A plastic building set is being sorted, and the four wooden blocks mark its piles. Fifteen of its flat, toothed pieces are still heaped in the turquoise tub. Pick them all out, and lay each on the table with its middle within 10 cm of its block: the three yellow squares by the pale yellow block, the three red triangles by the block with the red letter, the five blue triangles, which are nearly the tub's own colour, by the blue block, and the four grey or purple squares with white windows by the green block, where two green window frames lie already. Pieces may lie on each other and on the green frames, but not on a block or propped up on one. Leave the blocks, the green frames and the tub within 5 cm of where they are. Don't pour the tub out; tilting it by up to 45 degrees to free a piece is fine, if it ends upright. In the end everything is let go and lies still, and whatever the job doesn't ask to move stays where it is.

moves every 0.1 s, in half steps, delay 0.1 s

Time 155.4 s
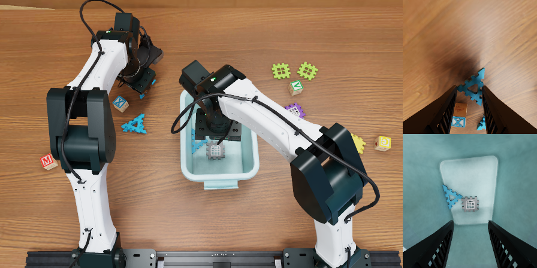C570 R506705322501600497600499496056 L454718367505599515584504445042

R502560484492498497500 L500546480490504493500
R502548484492498497500 L500544480490504493500
R503542480490498496500 L499544479487504493500
R505538482490498496500 L500542480489504494500
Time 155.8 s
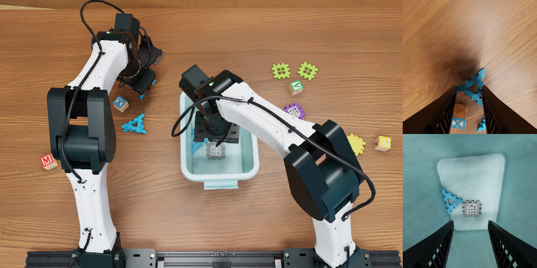C570 R505707323499600498600501496056 L454718367506599515583504445042

R506540480489498494500 L500538483492504494500
R506540480489498494500 L502524487493502496500
R505540482492498494500 L500510494
R505538482492498494500
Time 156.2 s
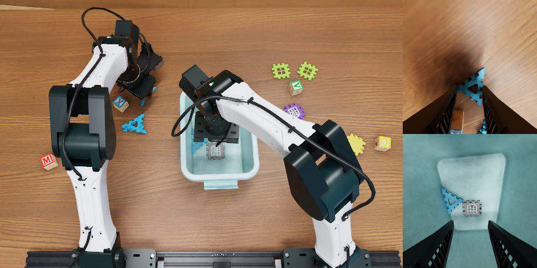C570 R505708323499600497600501496056 L454723365508599511583499444042

R506534483492498494500
R505520487494498497500
R500508494
hold
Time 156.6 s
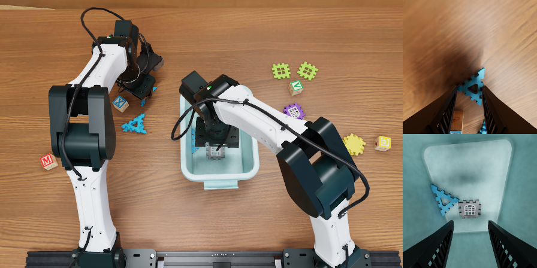C570 R506712321502600493600498497056 L454723365509599510583498444042

hold
hold
hold
hold
R499520499506500500500 L499500501500500500516
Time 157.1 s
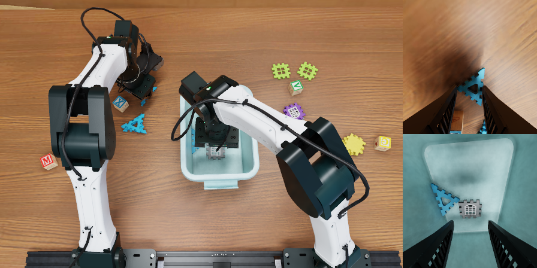C570 R506712321502600494600498497056 L454723365509599510583498444042

R497540497510498502500 L499500501500500500516
R503546494507498499500 L499500501501500501509
R507538496
R507526504
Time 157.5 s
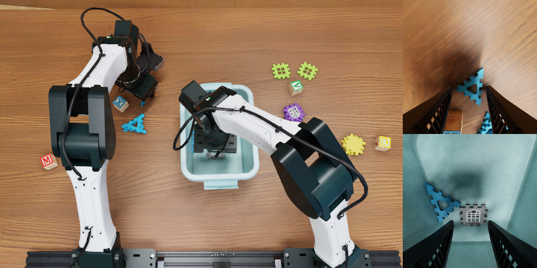C570 R504719320499600497600501498056 L454723365510599510582498443056

R508522503
R508516503
R508508503
R507504504
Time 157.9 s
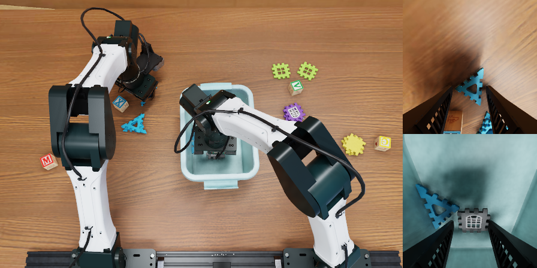C570 R505722320499600497600501499056 L454723365510599510582498443056

R507502504
R507502504
R507502504
R507502504
R504502504
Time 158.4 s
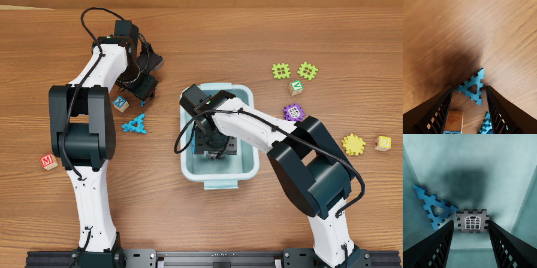C570 R505722320500600498600500499056 L454723365510599510582498443056

hold
hold
hold
hold
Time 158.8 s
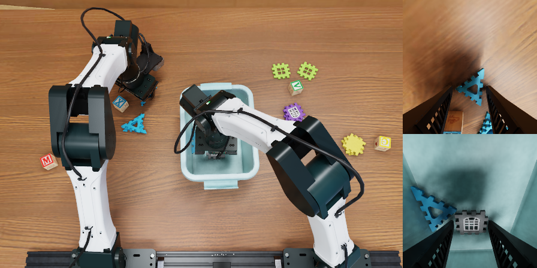C570 R505722320501600498600499499056 L454723365510599511582498443056

R500500500500502500483 L501484507503500500500
R500500500500502500483 L501468516506500500500
R494486508501500501492 L500440514
R487474515504500504495 L503412511
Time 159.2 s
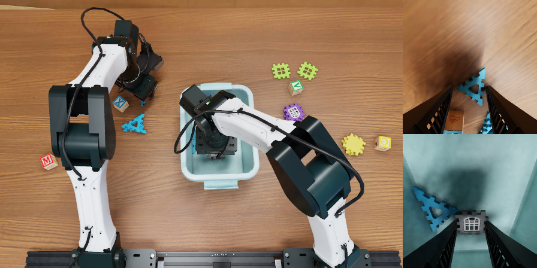C570 R505722320501600498600499498044 L453723365508599510583499444056

R485466517504500504495 L504388513506500497500
R487460515506500506495 L504368516509500497500
R491430508504500504505 L507376521513500496500
R494396503506500503500 L507394519516500496500
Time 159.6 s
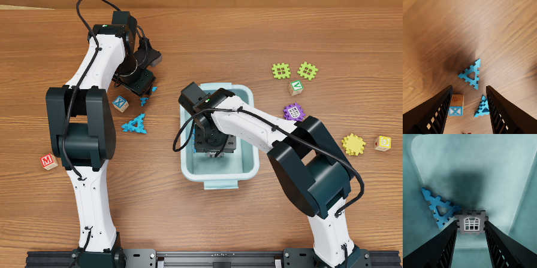C570 R505721321502600498600498498044 L453715363507600504583496444056

R492358477518500505500 L505418514516500496500
R490332452531500509500 L507432513513500496500
R489334445534500509500 L507436513513500496500
R498360449528502506500 L505438514513500496500
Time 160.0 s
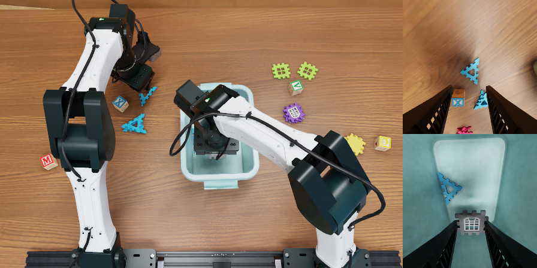C570 R505703314503600503600497500044 L453711363507600505583497444056

R506416475516504502500 L505440514513500496500
R507448493510506502500 L505440514513500496500
R501462504507504504500 L507446513513500496500
R496462507508502506500 L505462509510500496500
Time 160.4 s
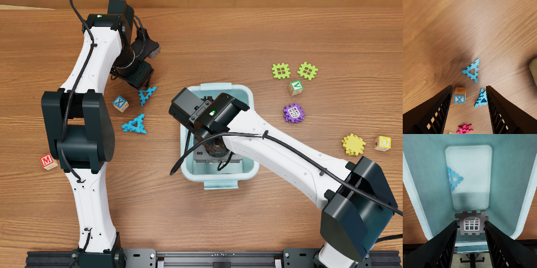C570 R506692309504600509600496499044 L453706365507599508583498444056

R496462507507500507500 L506484503
R494464506507500507500 L504502499
R494464506507500507500 L506508497
R494464506507500507500 L503508497
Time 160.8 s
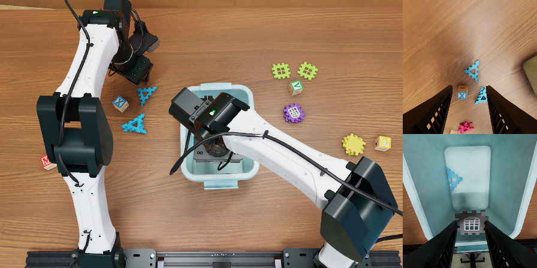C570 R506692309504599509600496498044 L454702366509599512583500444056

R496470504507500507500 L501508499
R497476503506500506500 L500508497
R499486501 L500508497
R500496500 L500508497
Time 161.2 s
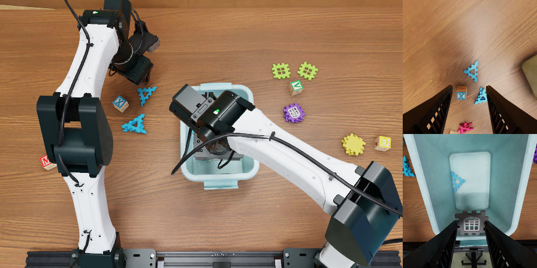C570 R505688310501599512600500498044 L454702366509599512582499443056

L500508497
L500508497
L500506497
R507492504 L500506497
R514482509 L500506497
R543468531497500500500 L500506497
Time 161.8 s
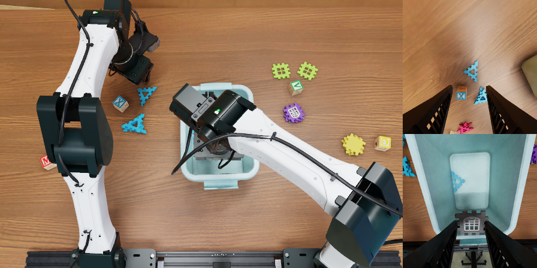C570 R506687309502599511600498498044 L454702366509599512582499443056

R568458554497500503500 L500506497
R603468579494498503500 L505506485496498501460
R615484586491492505500 L509506475494496503460
R622520588489488505500 L535476453501482510466
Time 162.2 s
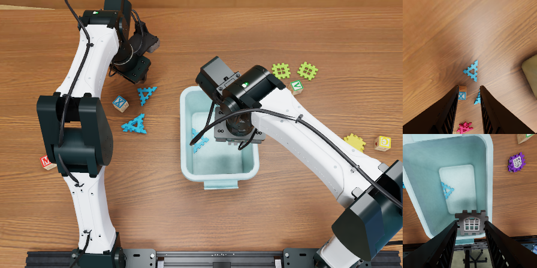C570 R519682319503599510600498493044 L454703365509599510583498444026

R621546586486484505500 L557434441511470517484
R620588585483482502500 L589398429526456528500
R615622589482482504500 L602384425539446532500
R608642576480482502500 L600416413539434535500
